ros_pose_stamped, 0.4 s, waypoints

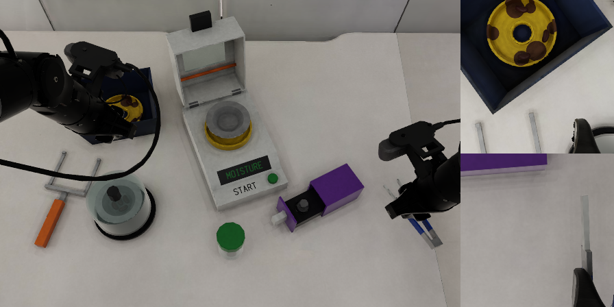R 260 -272 84, 9 6 -99, 41 -91 -2, 24. L 367 205 141, 32 -13 -94, -38 -93 0, 31. Camera 3 7 713, 49 1 -87, 1 -100 0
right_pose: {position: {x: 0.2604, y: -0.2720, z: 0.0839}, orientation: {x: -0.976, y: -0.211, z: -0.048, w: 0.020}}
right_gripper: {position: 0.0237}
left_pose: {position: {x: 0.3672, y: 0.2050, z: 0.1414}, orientation: {x: 0.967, y: -0.188, z: 0.171, w: 0.033}}
left_gripper: {position: 0.0313}

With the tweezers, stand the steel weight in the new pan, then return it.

right_pose: {position: {x: 0.2777, y: -0.2925, z: 0.0486}, orientation: {x: -0.977, y: -0.206, z: -0.055, w: 0.016}}
right_gripper: {position: 0.0216}
left_pose: {position: {x: 0.3672, y: 0.2052, z: 0.1412}, orientation: {x: 0.966, y: -0.189, z: 0.171, w: 0.033}}
left_gripper: {position: 0.0322}
